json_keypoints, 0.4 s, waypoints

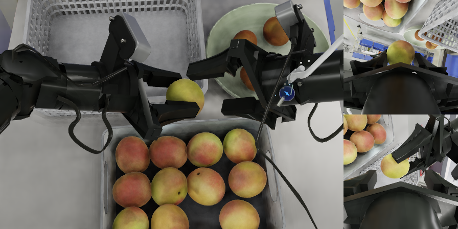R 328 -43 183, 20 82 -53, 10 52 85, 79. L 338 4 154, 21 -85 -49, 90 37 -24, 51. Camera 3 1 726, 47 2 -88, 1 -100 -2
{"right": {"points": [303.7, -142.2, 246.4, 322.8, -69.0, 141.0, 333.1, -17.7, 224.9]}, "left": {"points": [312.2, 106.0, 212.0, 369.9, 17.3, 145.2, 306.0, -8.7, 162.3]}}

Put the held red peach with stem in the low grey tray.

{"right": {"points": [310.2, -117.5, 217.9, 328.7, -44.3, 112.0, 339.0, 7.5, 196.8]}, "left": {"points": [312.3, 105.7, 212.7, 367.8, 15.9, 146.8, 308.3, -8.1, 162.6]}}
